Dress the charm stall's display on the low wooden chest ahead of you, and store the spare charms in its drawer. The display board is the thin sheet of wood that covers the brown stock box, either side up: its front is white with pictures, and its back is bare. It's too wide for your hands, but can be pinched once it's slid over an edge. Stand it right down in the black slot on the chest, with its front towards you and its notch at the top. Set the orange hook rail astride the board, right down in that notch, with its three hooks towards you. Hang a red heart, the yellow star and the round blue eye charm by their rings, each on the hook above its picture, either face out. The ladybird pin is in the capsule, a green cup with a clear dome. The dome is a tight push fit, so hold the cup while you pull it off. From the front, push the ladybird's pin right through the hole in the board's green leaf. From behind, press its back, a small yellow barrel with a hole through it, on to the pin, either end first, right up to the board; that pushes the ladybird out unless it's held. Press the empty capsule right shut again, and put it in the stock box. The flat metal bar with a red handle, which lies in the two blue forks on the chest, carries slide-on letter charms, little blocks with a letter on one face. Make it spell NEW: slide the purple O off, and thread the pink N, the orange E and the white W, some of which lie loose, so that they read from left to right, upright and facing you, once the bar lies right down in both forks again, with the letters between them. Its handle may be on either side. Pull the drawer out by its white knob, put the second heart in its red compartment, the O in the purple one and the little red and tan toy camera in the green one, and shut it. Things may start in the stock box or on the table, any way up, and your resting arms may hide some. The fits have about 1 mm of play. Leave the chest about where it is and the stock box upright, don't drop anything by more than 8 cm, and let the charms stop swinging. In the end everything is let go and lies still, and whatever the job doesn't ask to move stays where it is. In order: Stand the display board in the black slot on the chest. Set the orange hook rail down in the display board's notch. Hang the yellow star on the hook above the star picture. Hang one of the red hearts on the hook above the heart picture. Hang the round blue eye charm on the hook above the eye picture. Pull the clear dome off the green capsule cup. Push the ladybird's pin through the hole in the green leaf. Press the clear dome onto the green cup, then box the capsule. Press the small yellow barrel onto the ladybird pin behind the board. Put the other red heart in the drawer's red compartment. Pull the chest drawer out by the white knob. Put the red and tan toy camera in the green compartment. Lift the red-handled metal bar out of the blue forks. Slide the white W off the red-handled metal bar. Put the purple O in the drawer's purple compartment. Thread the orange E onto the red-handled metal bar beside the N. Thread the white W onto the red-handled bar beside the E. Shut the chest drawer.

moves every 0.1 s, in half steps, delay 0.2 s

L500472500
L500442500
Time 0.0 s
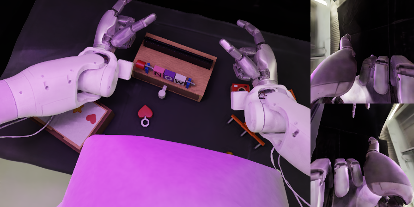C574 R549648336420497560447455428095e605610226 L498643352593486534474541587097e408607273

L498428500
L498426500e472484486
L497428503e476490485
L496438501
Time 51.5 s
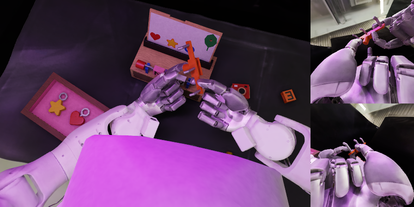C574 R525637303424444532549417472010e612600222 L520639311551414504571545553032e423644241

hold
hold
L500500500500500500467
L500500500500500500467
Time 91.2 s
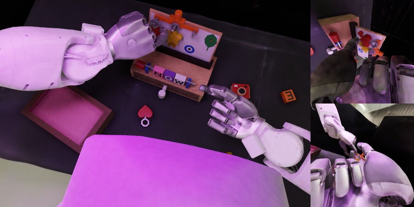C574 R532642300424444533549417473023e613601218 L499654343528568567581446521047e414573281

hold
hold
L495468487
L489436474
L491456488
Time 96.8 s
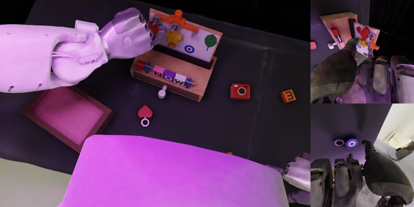C574 R581687247470594486544501410054e618571211 L497646340528568567581446521047e410568278

R502508501e504512491
R504508499
R502508500
R502506501
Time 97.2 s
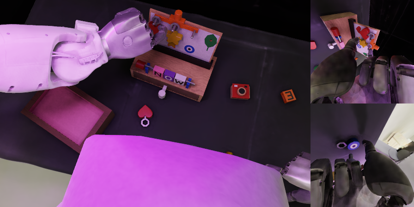C574 R581688248469594486543501410054e618573211 L497646340528568567581446521047e410568278

R502506501
R502506501
R502504501
R500504500
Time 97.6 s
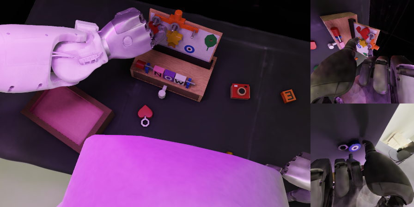C574 R582690248470594486544501410054e618574212 L497646340528568567581446521047e410568278

R500506500
R502506501e502510493
R502506501e504510491
R502506500
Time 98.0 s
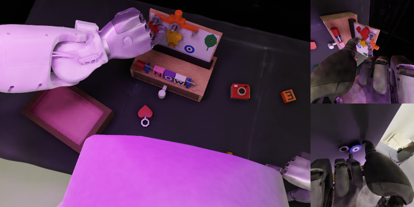C574 R582691248470594486544501410054e618575213 L497646340528568567581446521047e410568278

R502506500
hold
hold
hold
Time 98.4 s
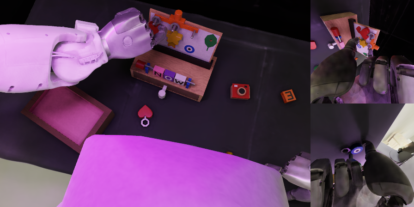C574 R583692248470594486544501410054e618576212 L497646340528568567581446521047e410568278

hold
R500500500500500500460
R500500500500500500460
R500498502500500500465
R502498500500500500465
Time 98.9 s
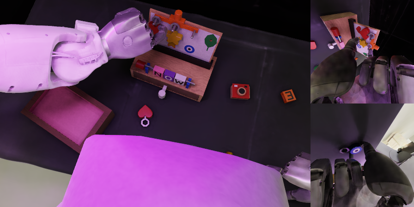C574 R583692248469594486544501410038e618576212 L497646340528568567581446521047e410568278

R500498500500500500465
hold
hold
hold
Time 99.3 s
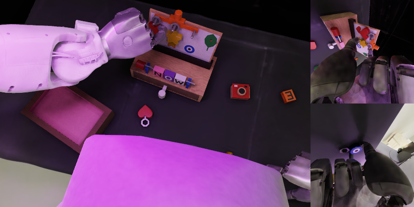C574 R583691248469594486544501410038e618576211 L497646340528568567581446521047e410568278

hold
R500466500
R500430500
R501452504
R501488504
hold
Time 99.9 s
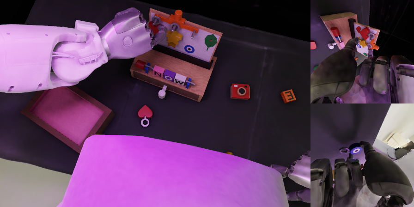C574 R583683249470594486544501410038e619571206 L497646340528568567581446521047e410568278

hold
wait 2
R496494515503498497490e498494507
R481478558509488487490e491480529
R460456605519478475490e480464554
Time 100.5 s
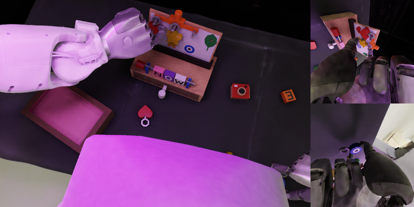C574 R583682249470595487544501410038e618568207 L497646340528568567581446521047e410568278

R434438634527470467490e468452572
R409424644536464462490e456446581
R386418633542462463490e447446579
R379420604540464470490e446452567
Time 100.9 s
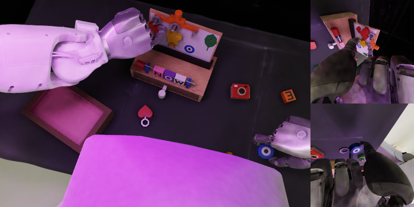C574 R572672273491600499560504420038e614562217 L497646340528568567581446521047e410568278

R392432574534470477490e453464551
R429458540523482486490e468478530
R474484512509494496490e488492511
R495498503
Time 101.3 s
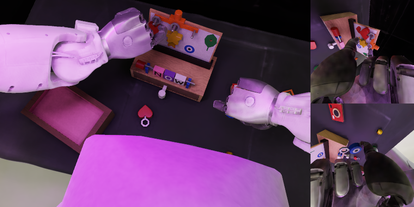C574 R547656293509596528579510440038e604553230 L497646340528568567581446521047e410568278

hold
hold
hold
hold
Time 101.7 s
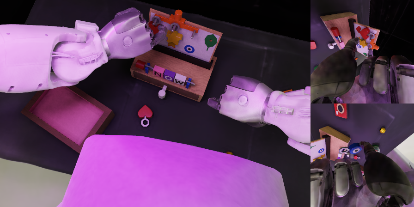C574 R547656293510595529580510440038e602553232 L497646340528568567581446521047e410568278

R493498522506500499490e493504512
R468492580522502497490e475516543
R427484631538506497490e456534573
R391474644544508504490e444550584
R383470621539506509490e445554571
R417476572525504508490e461538544
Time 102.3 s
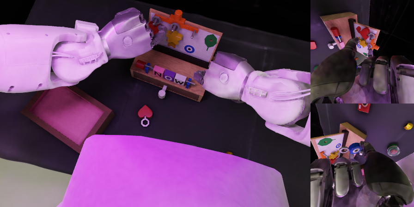C574 R533651318512585551577525441038e595558242 L497646340528568567581446521047e410568278

R467492525509502504490e483516516
R495500503
hold
hold
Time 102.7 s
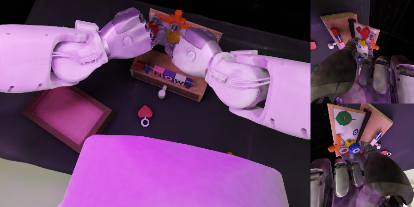C574 R522648327509579560574534443038e589564250 L497646340528568567581446521047e410568278

hold
R500502502
R501504504
R501506504
R503506503
R503506503
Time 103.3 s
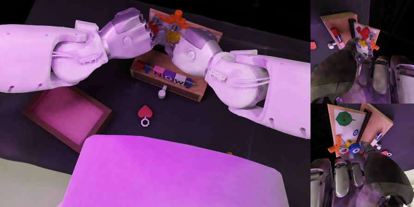C574 R522649328510579560574534443038e589564250 L497646340528568567581446521047e410568278

R501506504
R501506504
R500504502
R500504502
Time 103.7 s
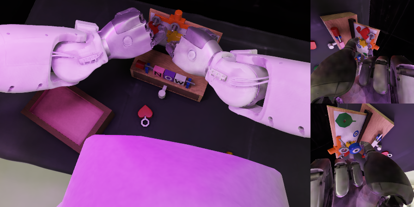C574 R523650329510579560574534443038e589565250 L497646340528568567581446521047e410568278

R501504504
R501506504
R501506504
R501506504
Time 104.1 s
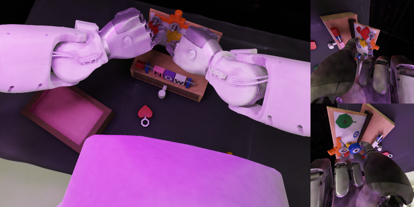C574 R523651330510579560574534443038e589566251 L497646340528568567581446521047e410568278

R502506501e506512499
R502506501e506512499
R503506505
R501504504
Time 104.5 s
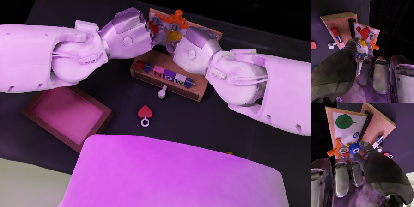C574 R524652330510579560574534443038e589567251 L497646340528568567581446521047e410568278

R501504504
R501506504
R500504502
R500504502
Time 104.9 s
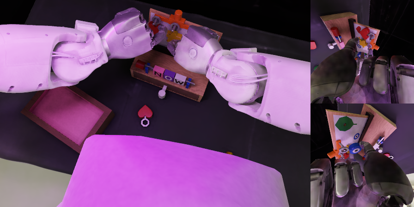C574 R524653331510579560574534443038e589568251 L497646340528568567581446521047e410568278

R501504504
R501506504
R501506504
R501506504
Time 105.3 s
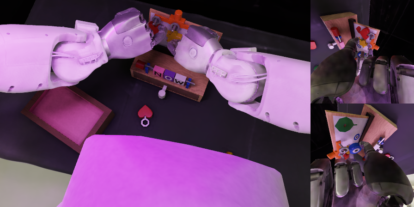C574 R524654332510579560574534443038e588569252 L497646340528568567581446521047e410568278

R503504503
R503504503
R501506504
R500504502
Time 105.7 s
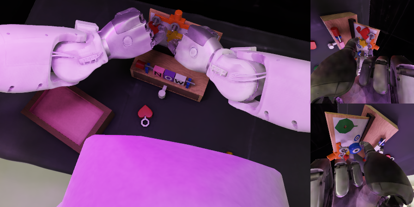C574 R525655333510579560574534443038e588569252 L497646340528568567581446521047e410568278

hold
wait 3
R500502502500500500534
R500502502500500500534
R500500498500500500528
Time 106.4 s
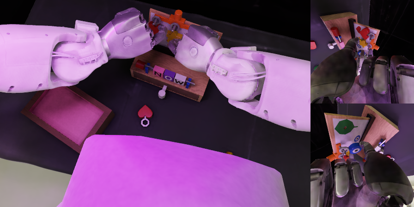C574 R525655333510579560574534443039e588570252 L497646340528568567581446521047e410568278

R500500500500500500505
hold
hold
hold
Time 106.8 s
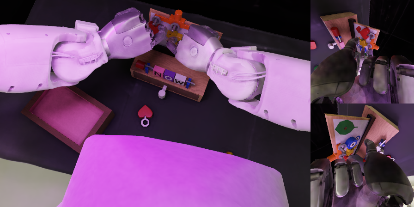C574 R525655333510579560574534443067e589569252 L497646340528568567581446521047e410568278

R497472478
R492444457
R499462478
R501490498
R502500501
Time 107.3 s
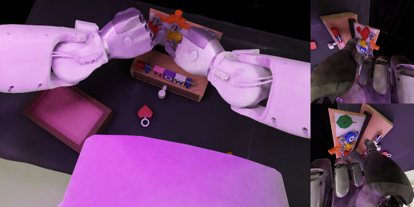C574 R524648328509579560575534443067e591565249 L497646340528568567581446521047e410568278

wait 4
R499522469489494498500e501496498
R497572387462482497500e504488493
R504608295435470495500e507478488
R515602249421468499500e508474484
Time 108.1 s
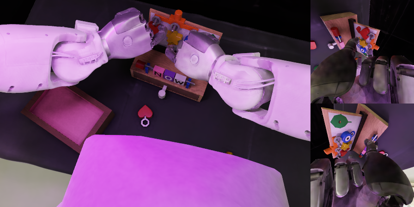C574 R524653321508584554577529443067e591564248 L497646340528568567581446521047e410568278

R519564265428474501500e508478484
R515526344455484501500e505484488
R507506443484496500500e501494496
R500500492
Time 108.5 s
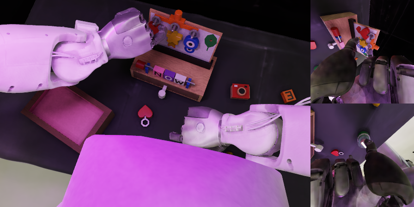C574 R527671270502600503589500454067e593560246 L497646340528568567581446521047e410568278

hold
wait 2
R502510501
R502520501
R500522500
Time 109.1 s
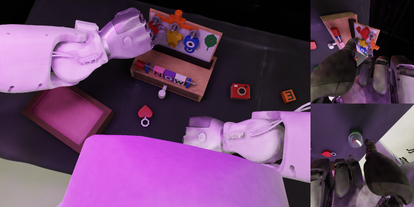C574 R527672269502600502589499454067e593559245 L497646340528568567581446521047e410568278

R500518498
R500516498
R500516500
R500512500
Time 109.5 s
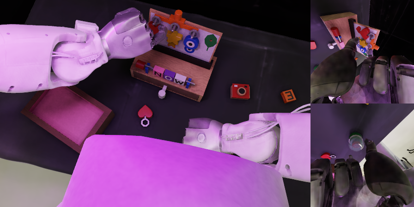C574 R527676269502600502589499454067e592562247 L497646340528568567581446521047e410568278

R500510500
R500510500
R500510500
R500510500
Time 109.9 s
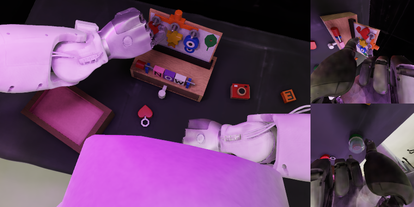C574 R527678269502600502589499454067e592564248 L497646340528568567581446521047e410568278

R500508500
R500508500
R500506500
R500506498
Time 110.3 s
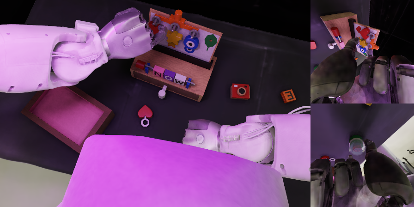C574 R527680269502600502589499454067e591565249 L497646340528568567581446521047e410568278

R500506500
R500508500
R500508500
R500506500
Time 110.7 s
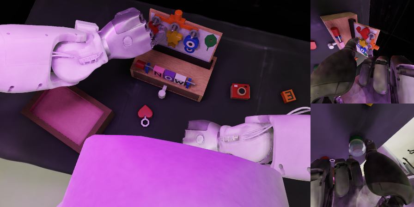C574 R527682269502600502589499454067e591566249 L497646340528568567581446521047e410568278

R500506500
R500506498
R500506498
R500506500
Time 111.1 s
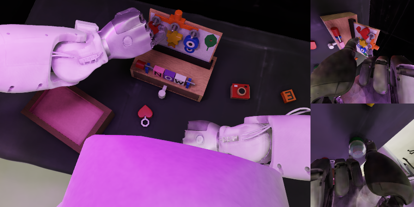C574 R527683269502600502589499454067e591568250 L497646340528568567581446521047e410568278

hold
hold
hold
hold
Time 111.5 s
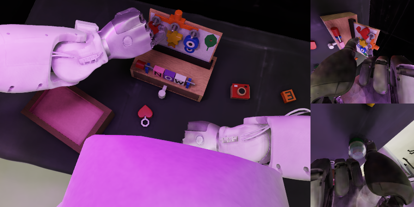C574 R527684269502600502589499454067e591568250 L497646340528568567581446521047e410568278

R500500500500498502460
R500500500500498502460
R500500500500500500460
R500500500500500500460
R500500500500500500460
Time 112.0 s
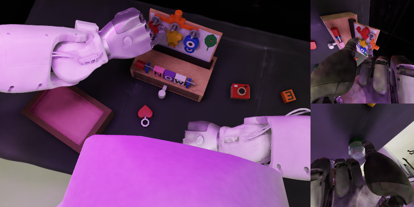C574 R527684269501600502589500454052e591568250 L497646340528568567581446521047e409568278

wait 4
R500482500 L500474500
R500466500 L500450500
R500460500 L499442502
R500458500 L499442502
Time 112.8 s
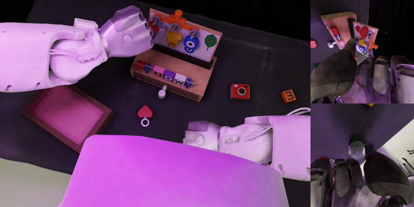C574 R527680269501600502589500454052e592566249 L498640340528568567581446521047e408566277

R500476502 L500466500
R500496502 L500490500
hold
hold
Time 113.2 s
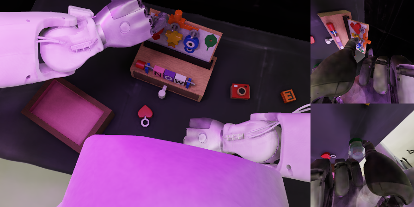C574 R527675269501600502589500454052e593562246 L497633340528568567581446521047e406562274

hold
R488486519505492505490e500498500
R464448564521470518490e503496497
R447406605538448528490e504494493
R456386614545438526490e506494492
R476394596545444516490e506494492
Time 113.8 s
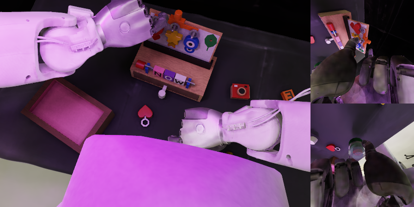C574 R521664282487598516596517476052e593561246 L497633340528568567581446521047e406562274

R494430559530464505490e505496495
R499472523513486501490e501498498
R501496504
hold
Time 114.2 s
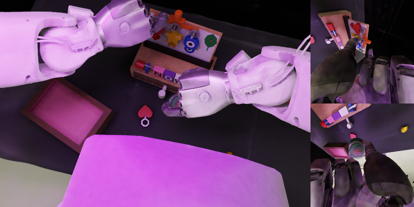C574 R518649295474591532597525508052e594560245 L497633340528568567581446521047e406562274

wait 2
L501506498498500500500e500504502
L505518488489498497500e499514502
L509534477476496494500e495528503
L510548467465494492500e491540504
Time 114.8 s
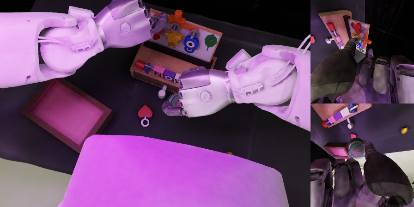C574 R518649296474591532596525509052e594560245 L498635339529570565581446524047e405564274

L514558455456494488500e488550503
L515560445449494484500e485558499
L513558437444492481500e482562494
L514550431439492478500e479566489
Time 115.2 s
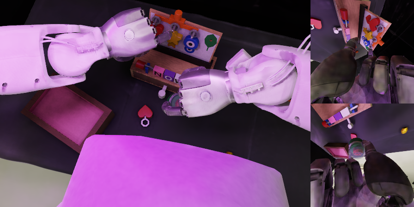C574 R518649296474591532596525509052e594560245 L501646329534585541574450544047e403574274

L511540427437494476500e477564481
L508528430438496474500e476560477
L503512436441494471500e474556471
L499500445445494468500e474548467
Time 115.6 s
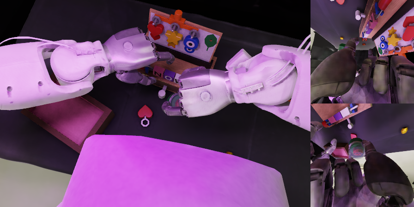C574 R518649296474591532596525509052e594560245 L504654314549587501564464568047e398587271

L493492454449494469500e478542468
L490484465456494472500e478534468
L488480476465494474500e480526470
L486482485474494478500e484518475
